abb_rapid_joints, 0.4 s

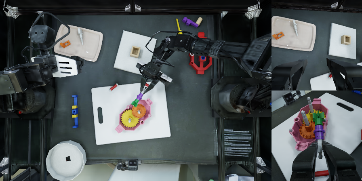R joints -33 23 22 71 74 -125, 30 -47 96, -79 45 -42, 55 82 -15, 7. L joints 11 -26 38 28 58 -88, 138 203 190, 44 -26 -86, -11 -97 23, 42. Camera 15 -8 701, 3 -1 -100, 0 -100 1
T_ROB_R: MoveAbsJ [-32.8,23.3,21.9,71.4,73.7,-124.6], vmax, fine, tool0;
T_ROB_R: g_MoveTo 6.5;
T_ROB_L: MoveAbsJ [11.1,-25.7,38.4,28.5,57.8,-87.8], vmax, fine, tool0;
T_ROB_L: g_MoveTo 41.8;

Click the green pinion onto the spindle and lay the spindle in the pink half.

T_ROB_R: MoveAbsJ [-35.4,13.1,35.4,69.1,69.9,-122.0], vmax, fine, tool0;
T_ROB_R: g_MoveTo 0.0;
T_ROB_L: MoveAbsJ [32.4,-20.3,31.6,10.4,56.7,-62.5], vmax, fine, tool0;
T_ROB_L: g_MoveTo 42.8;
